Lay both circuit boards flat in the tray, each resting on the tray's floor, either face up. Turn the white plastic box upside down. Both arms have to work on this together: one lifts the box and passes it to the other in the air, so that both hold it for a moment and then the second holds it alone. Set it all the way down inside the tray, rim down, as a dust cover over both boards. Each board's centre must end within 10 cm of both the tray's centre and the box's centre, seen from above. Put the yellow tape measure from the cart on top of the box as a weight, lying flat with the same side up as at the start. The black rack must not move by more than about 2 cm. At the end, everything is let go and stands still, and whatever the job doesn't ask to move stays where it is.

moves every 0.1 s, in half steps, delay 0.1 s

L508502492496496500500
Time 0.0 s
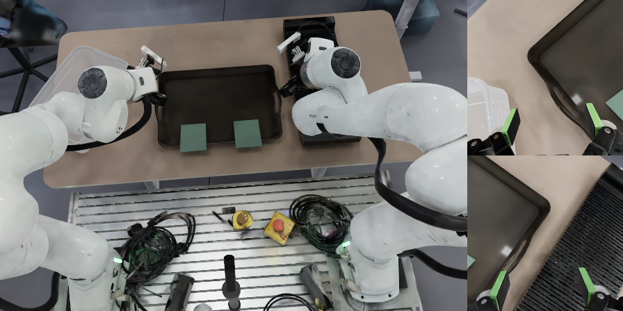C566 R538769434478586546574484565087e594658316 L430770424517585549587511452087e390659299

L517504487490492499500
L538508472480482501500
L550510463472474502500
L561516455468470504500
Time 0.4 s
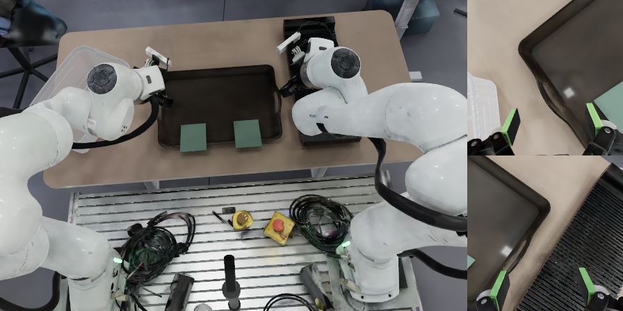C566 R538769434478586546574484565087e594658316 L436772419513590541591506459087e392659299

L560520459468470504500
L556528461468470504500
L558528461468470502500
L554532461468468502500
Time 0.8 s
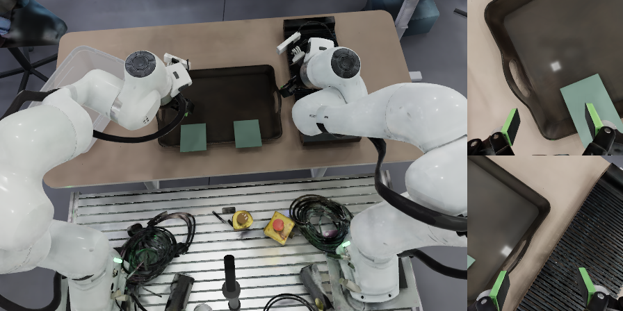C566 R538769434478586546574484565087e594658316 L448777410504598520598501480087e396660304

L554536461466470502500
L550538469470474502500
L544536475474476500500
L527524484484482499500
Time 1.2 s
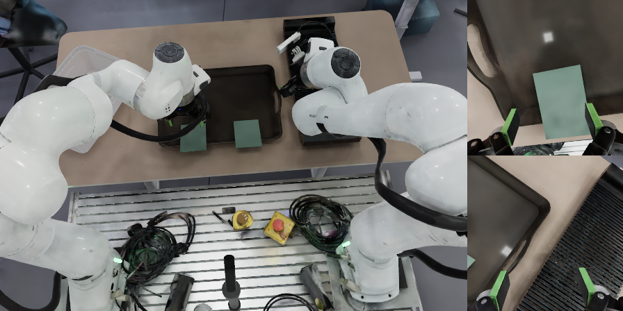C566 R538769434478586546574484565087e594658316 L458785402500600498600500501087e400661315

L517516487488490499500
L508502494496496500500
L504500498
hold
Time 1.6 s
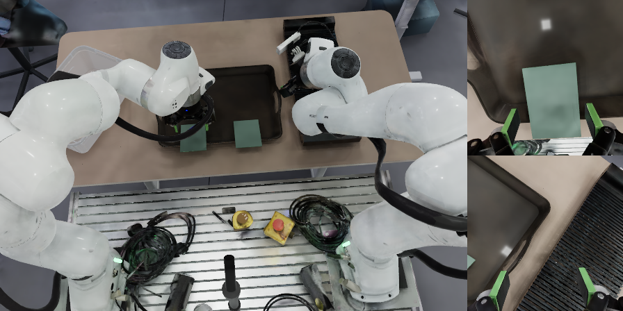C566 R538769434478586546574484565087e594658316 L461787400501600491600500508087e402662320

hold
hold
L500512500
L500526498
L500544498
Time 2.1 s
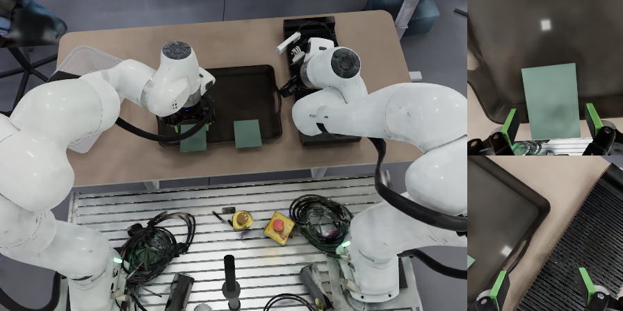C566 R538769434478586546574484565087e594658316 L461789400501600491600500508087e402663321

L500550500
L502536500
L500520500
L500506500500502500460
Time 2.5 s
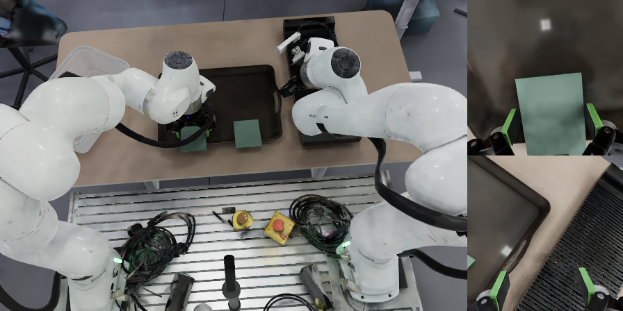C566 R538769434478586546574484565087e594658316 L461797399501600491600500508087e403664326

L500504500500500500460
L500504502500500500460
L502504502500500500460
L502504502500500500460
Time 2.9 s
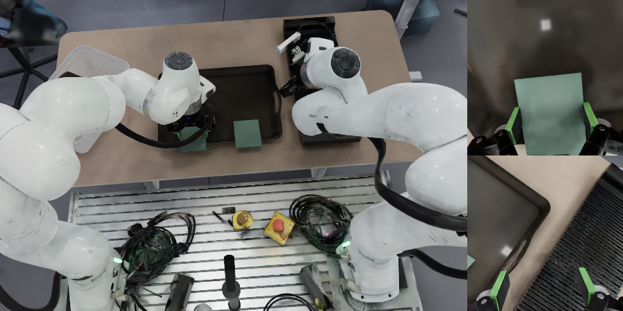C566 R538769434478586546574484565087e594658316 L461797399501600491600500508080e403664326

L502504502500500500460
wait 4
R492502492496504500500 L501496512504500500490
R485504483490510499500 L505490524506500500490
R468508466480520497500 L509486555514500503490
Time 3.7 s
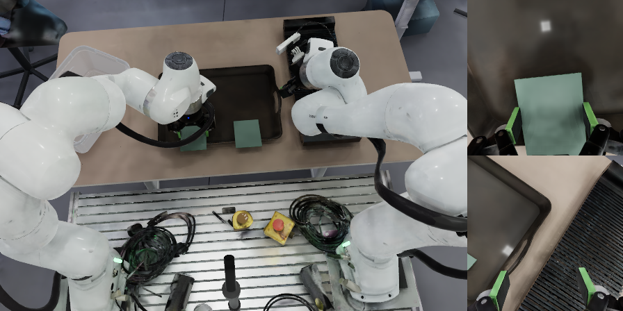C566 R537770433479587545575486564087e593658315 L461797401501600493600500508080e403665327

R459510454474528494500 L513484579518500503490
R451514445470532492500 L515494593522500503490
R453516447468534494500 L515504591520500501490
R453522451466534494500 L512512575518500501490
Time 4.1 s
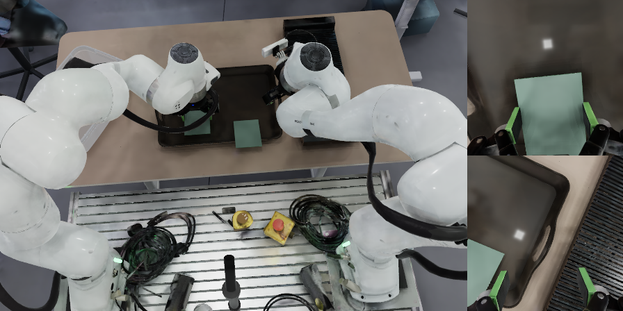C566 R529773422489595531587494549087e589658314 L464795417500600506600500507080e404667332

R451526451466534494500 L510516561516500503490
R451530451468534494500 L506514536510500503490
R455532451468534494500 L505510520508498500490
R460534460470530496500 L500504508502498500514
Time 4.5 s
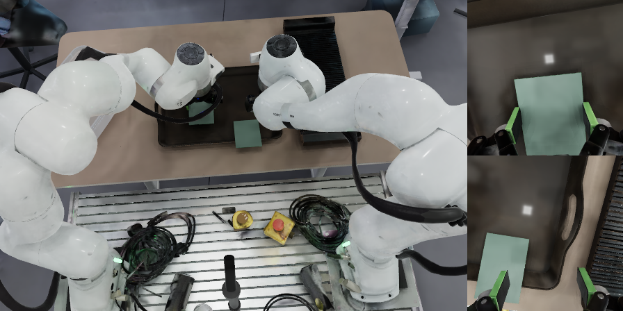C566 R518780410499600506597500523087e584659324 L466799428499599516600500508080e406671339

R464534466474526496500 L498500504502500500507
R477524479482518497500 L500498500500500500507
R485514485490510497500
R494504496496504500500
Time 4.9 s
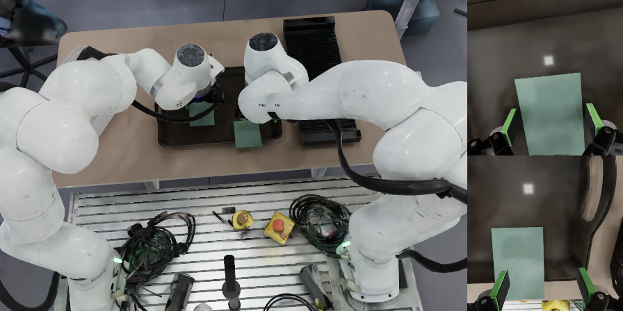C566 R513786405501600492600500509087e580661332 L466800428499599516600500508087e406671340

hold
hold
hold
hold
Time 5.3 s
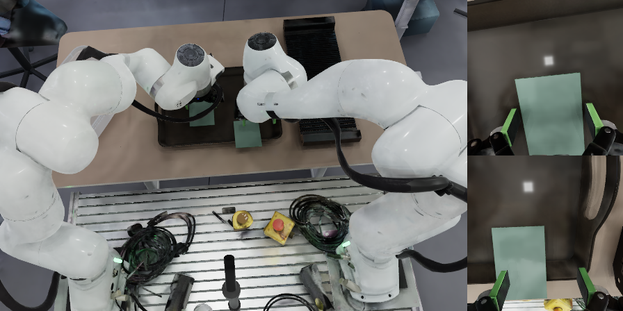C566 R512786404501600491600500509087e580661332 L466799428499599516600500508087e406671339

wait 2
L494482500500502500500
L490464501498504500500
L476420501496508498500
L468392502494512498500
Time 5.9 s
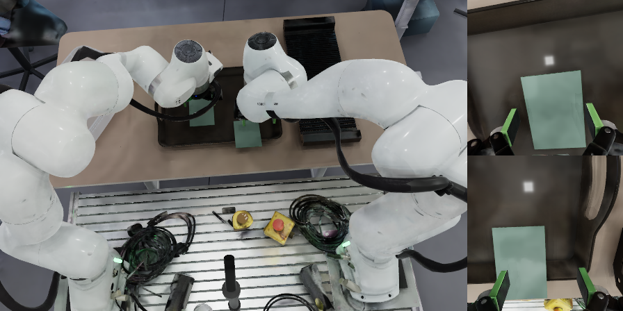C566 R512786404501600491600500509087e580661333 L463792429500599516600500505087e404668334

L450376501494514498460
L440382500494516498460
R488506497 L420404505492516496460
R476512497 L403416508492516496469
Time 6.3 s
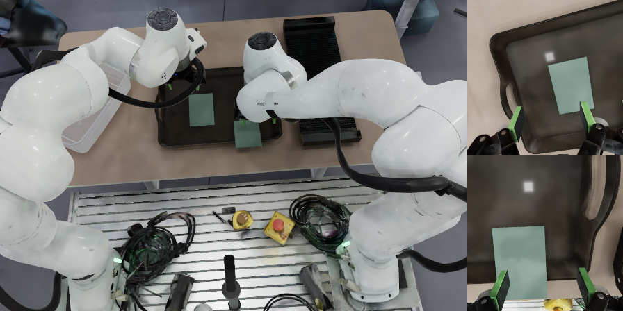C566 R512786404501600491600500509087e579661334 L451767429503599512600498494066e399662321

R458526496 L385440511492516496478
R452534497 L379458509494516496487
R466544498 L371486510494516498500
R486546497 L367498510494516498500
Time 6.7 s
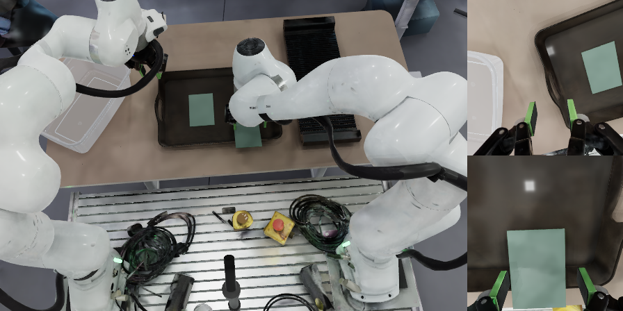C566 R505791403501600490600500509087e577663339 L429757431506600507599495484044e395661315

R500534500 L369506510494514498500
R500520500 L369506512496514496500
R498506500502500500460 L369508512496514498500
R500504500502500500460 L371510512494514498500
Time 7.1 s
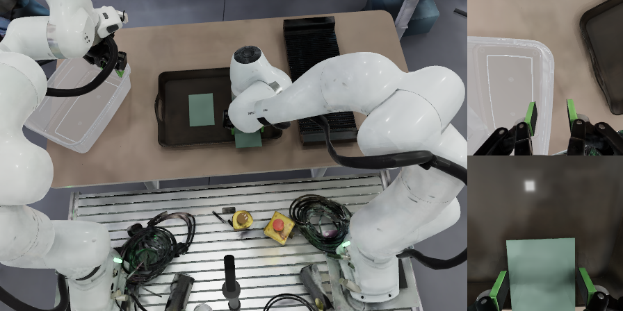C566 R504798403501600491600500509086e575665343 L400758433508600503596493474044e390661315

R500502500502500500460 L371508514494514498500
R500504498500500500460 L369506516494514496500
R500504498500500500460 L367508514496512496500
R500504498500500500460 L369508514494512498500
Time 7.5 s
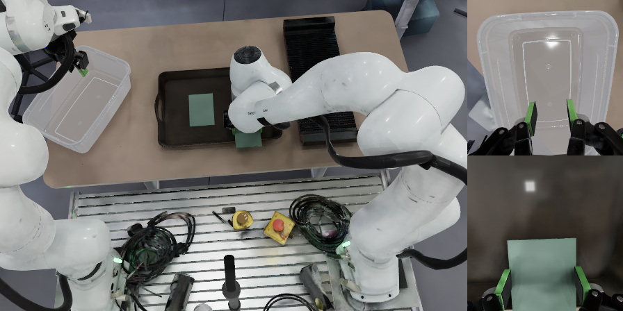C566 R504798403501600491600500509080e575665343 L373760435511599499593490465044e386662322

L383508513496512498500
L397504514496512498500
L431504510496508498500
L456502505
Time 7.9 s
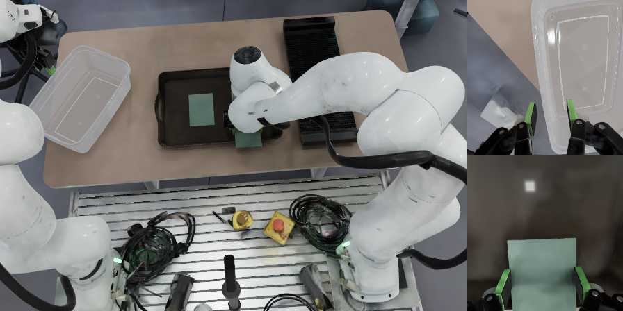C566 R504798403501600491600500509080e575665343 L349761437512599495590487458044e381665330

L486500505
L494500502
hold
hold
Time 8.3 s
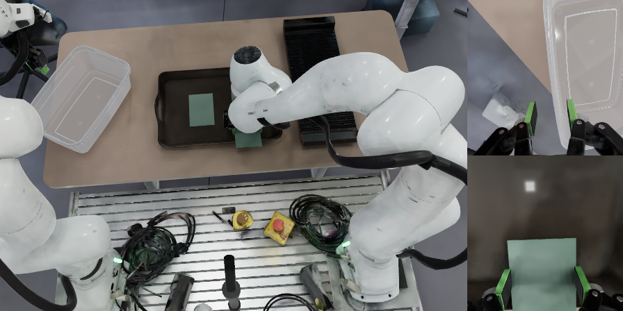C566 R504798403501600491600500509080e575665343 L346761437512599494590486458044e380666332

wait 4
R497496510504500500490 L502512498
R493490522506500500490 L504524494
R483486553514502501490 L509546490
R473484577520502501490 L509556490
R469496590522500501490 L508556492
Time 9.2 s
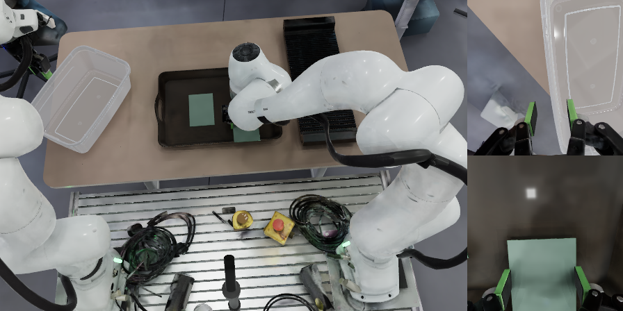C566 R501795410500600498600501508080e575665345 L347768436512599493589486458044e380667333

R469506586522502501490 L506546498
R476512575518502501490 L504530500
R479516559516500499490 L504520500
R488514535510500499490 L502508500502500500460
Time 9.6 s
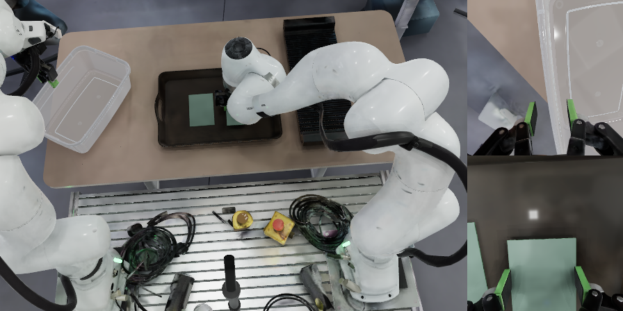C566 R496797426499599512600500508080e571669352 L348776435512599493589486458044e380667334

R491512521508502500490 L502504500502500500460
R498504508504502500514 L502502500500500500460
R500500504502500500508 L502500498500500500467
R498498500500500500508 L502500500500500500476
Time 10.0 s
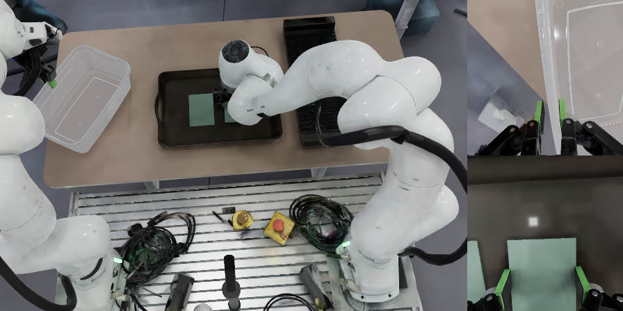C566 R495800430499599516600500507082e569672355 L348777435512599494589486458020e380667335

L500500500500500502485
L500500500500498502491
L500500500500498500491
L500500500500500500491
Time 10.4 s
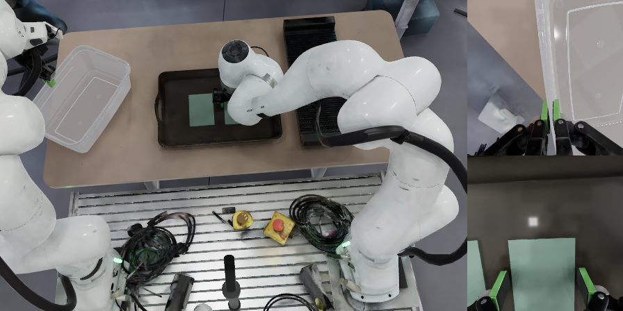C566 R494800430499599516600500507087e569672355 L348777435512599494590487458009e380667335

hold
hold
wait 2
R500482500500498502500 L500482498
R500464500498498504500 L500466498500498498491
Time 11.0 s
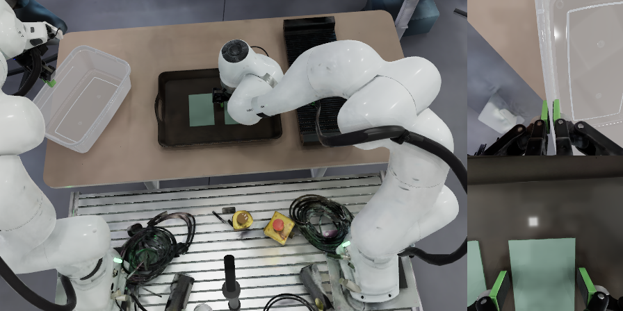C566 R494799430499599516600500508087e570671354 L348777435512599494590487458009e380667334

R500422500496496508500 L522428497499494488491
R500394498491494510500 L544406497497490478491
R496374496491492512460 L582428495498486470491
R492374496489492511460 L607464490496484466491
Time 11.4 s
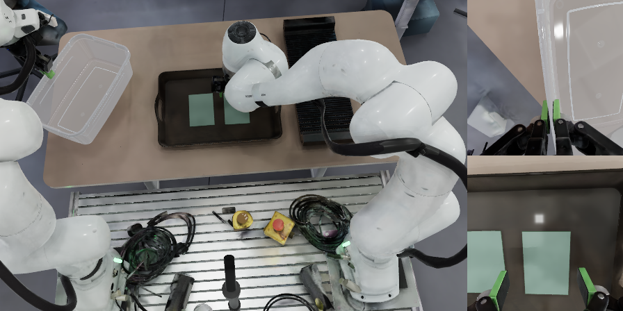C566 R494782431492599513599506511086e574667347 L355763435523597494590477463009e381665330

R488378497491492512460 L625502491496484464491
R486378501491492512460 L623506493496484466491
R484376501491492512460 L619502491498482466491
R482376499489492511469 L621502489498482466491
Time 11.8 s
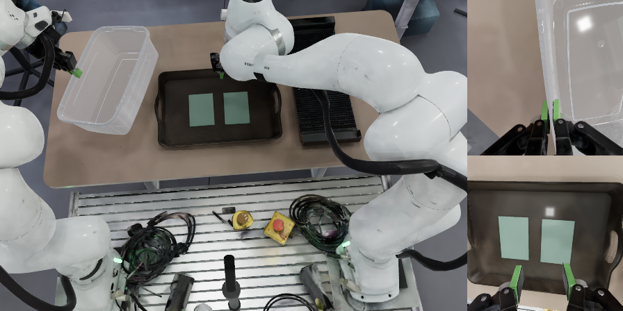C566 R491755430483598506597516516050e578663339 L379761433547588495585454474009e383664327

R482378501489494511479 L621504491498484466491
R482378503491494512488 L623504491498484466491
R482378503491492512500 L623504493498482464491
R482376503491492512500 L621502493498482466491
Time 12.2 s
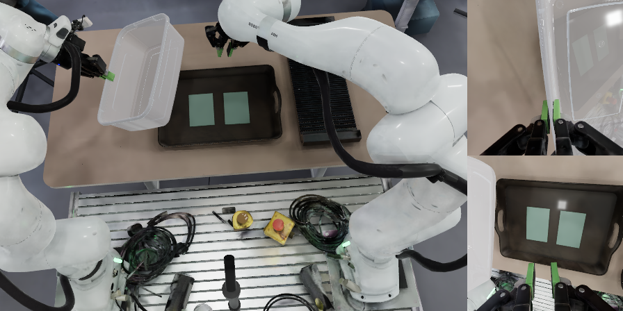C566 R486726430473596498594527520023e579662339 L407763430570571501571431487009e385663324

R484390505491494510500 L621502493498484466491
R488404505492494508500 L621502493498482466491
R490438503494496506500 L619502493498482464491
R494460504 L619504491498482466491
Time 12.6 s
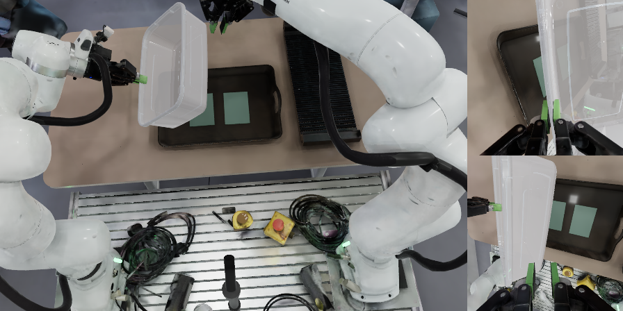C566 R483707430468594492591533523023e578664342 L429764429583555508555417495009e388663323

R498488502 L620502495498482466491
L620504495498482466491
R500502502 L608504496498484468491
R502504504 L594502498500486472491
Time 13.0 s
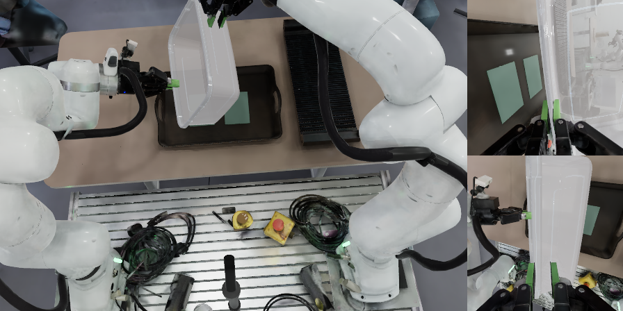C566 R482704430467594491591534523023e577665344 L454765426593533518533406503009e391663325

L562498502501490480491
L540496500501494488491
L514496503500498494491
L506496502
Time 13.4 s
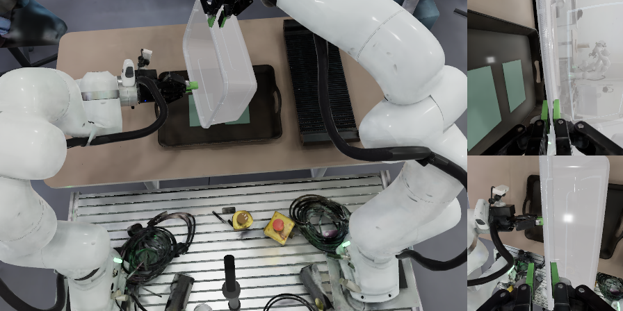C566 R483704431467594492591534523023e577665344 L466765426595522524522403505009e393664328

L502496502
L502494504
L502494502
hold
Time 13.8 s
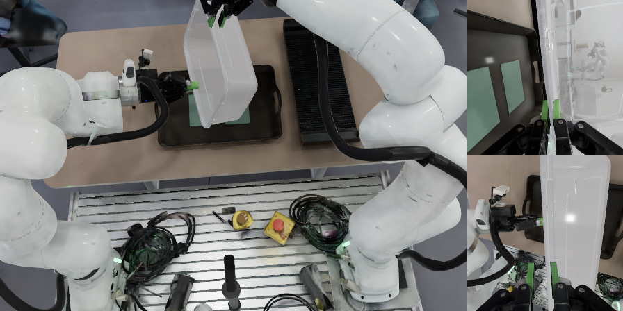C566 R483704431467594492591534523023e577665344 L466765426595522524521402505009e393664329

hold
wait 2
R500510498
R500520496500498502500
R498534494
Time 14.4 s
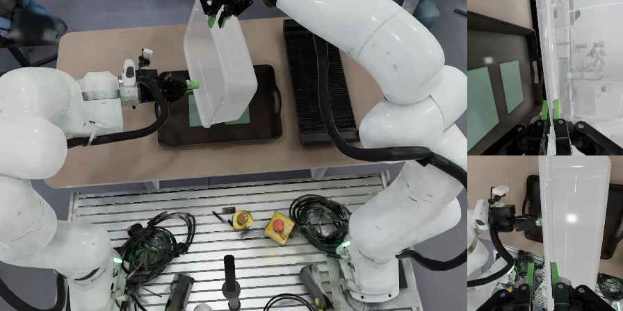C566 R482706430467594491591534523023e578664344 L466765426595521524521402505009e393664329

R496540494500498506500
R494536494
R492528496
R494514496
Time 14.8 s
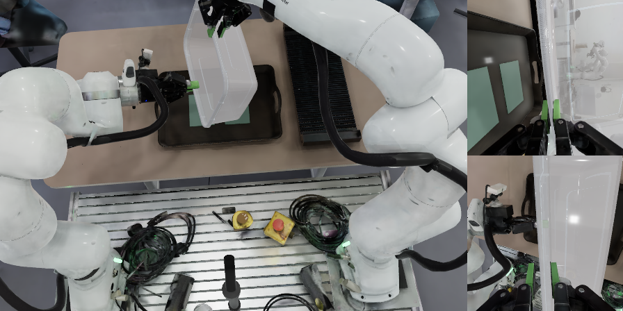C566 R482713430465593491590536523023e578663342 L466765426595521524521402505009e393664329

R494508498
R498504498500500500476
R498500498500500500476
R498500498500500500479
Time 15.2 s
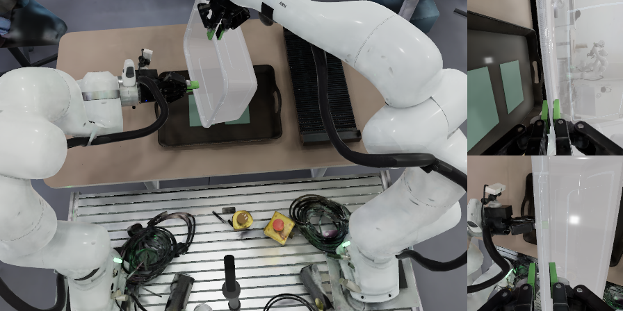C566 R481714429465593491590536524010e578663342 L466765426595521524521402505009e393664329

R498500498500500500490
R498502500500500500493
R498502500500500500493
R498502500500500500493
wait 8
L500498500500500500531
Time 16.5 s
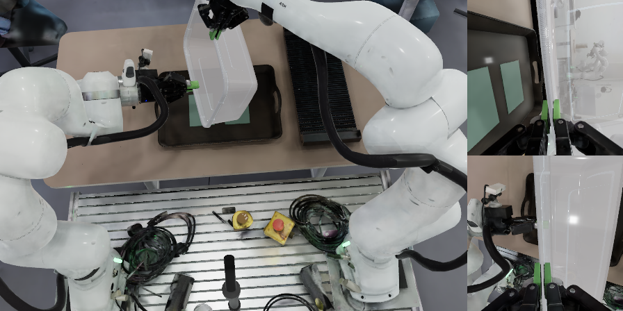C566 R481714429465593492590536524007e578663341 L466765426595521524521402505009e393664329

L498498500500500500531
L488496497500500500530
L474500494498500500522
L445498487498500504513
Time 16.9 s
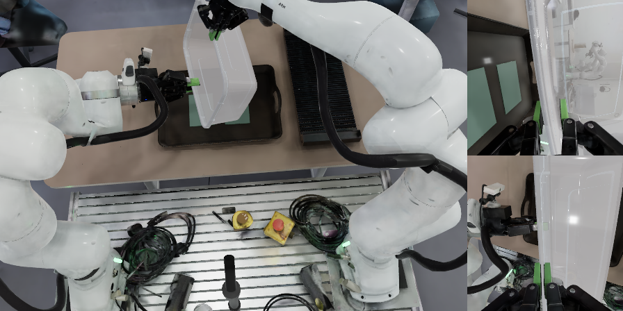C566 R480715429465593491590536524007e578663341 L465763426595520524520402504035e393663326

R502494500 L423496481498498506505
R504490498504498498493 L401488478495494520500
R504488494506494496492 L395486476494492534500
R501488490513488491492 L399480482491488546500
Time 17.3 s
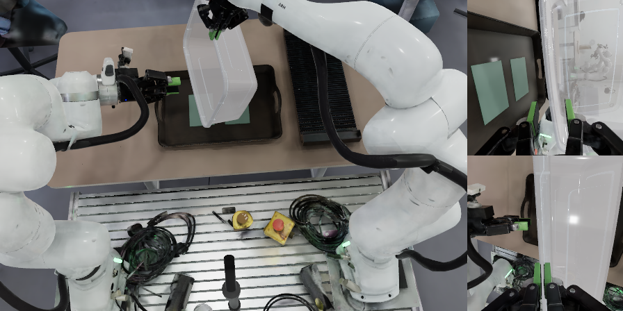C566 R481714429466594493590534526007e578663341 L447759423591532526532405507039e391661315

R499490486517484487492 L409482485491486550500
R501496482525480481493 L411490489491486552500
R503500478529476478492 L411490489491486550500
R503506478533474476492 L407488489489486549500
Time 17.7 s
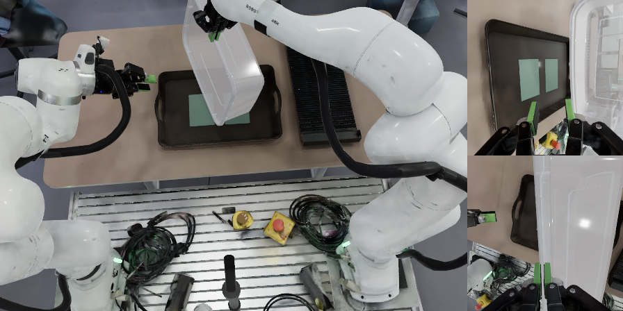C566 R481712426477597503589520541007e578662337 L432754421575559531557419514039e391660296

R501508478533474478492 L409486487489486551500
R505514480533474478492 L409484489491486552500
R505516480535474476492 L406484491491486550500
R501524478535474476492 L414488491491486546500
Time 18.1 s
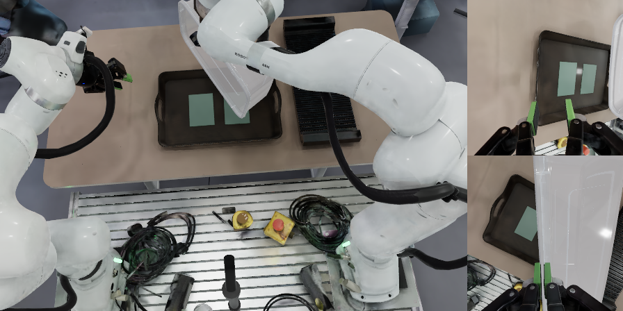C566 R482715421493596526578489562007e579660328 L411749418543584533581448526039e396662283

R501528480535474476493 L424486494494488542500
R505538480533472476493 L450492495496492528500
R503542480533472478492 L464498496497494516500
R503552478533472478492 L482506499498498508500
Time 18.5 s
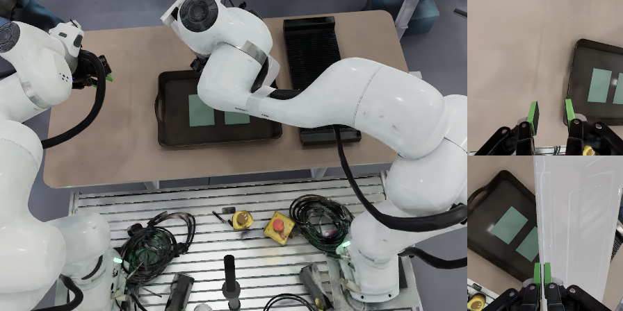C566 R482721417501589545563464569007e581659320 L402746417524592533588466532039e401663279

R503556480535474478492 L488506501
R503564480535474476492 L494504502
R501568480535474478493 L492504502
R501574480535474478492 L492504502
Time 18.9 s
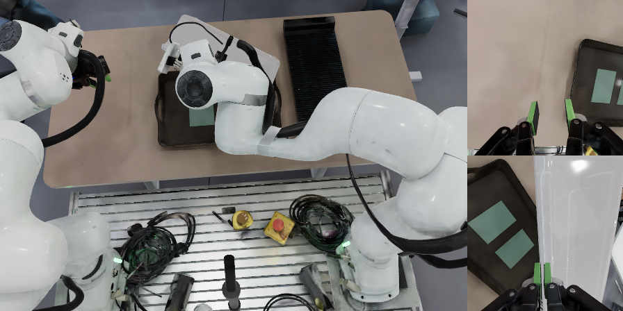C566 R482733412504575566540438568007e582659314 L401746417522592532589468533039e402663280

R501576480535472478492 L492506502
R501580482535472478492 L496506502
R497580482533472478492 L498504502
R499576484531476480492
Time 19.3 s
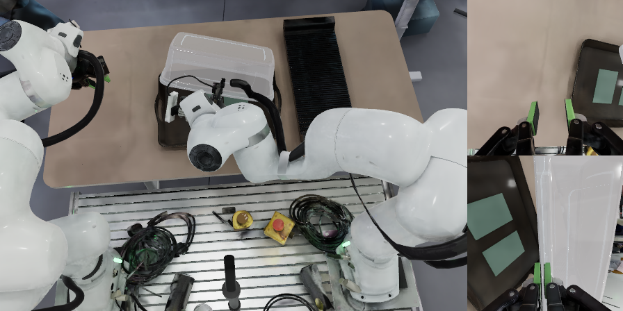C566 R482752406498554584511416554007e580659315 L400746417521592532589468533039e402663280

R497568486527480484493
R498548492519486489492
R498534496512492493493
R498510500508496496492
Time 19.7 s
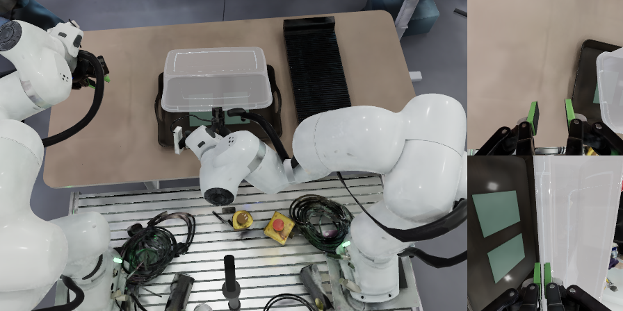C566 R482763404494543590498410543007e576660321 L400746417521592532589469533039e402663280

hold
hold
R502496502
hold
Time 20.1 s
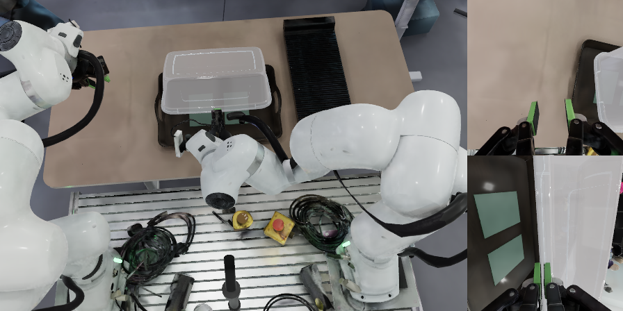C566 R482764404493541591497409541007e574661323 L400747417521592532589469533039e402663280

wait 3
R500506500
R500512498
R500530496504500500492
R498542494506500502492
R498552492508500502492
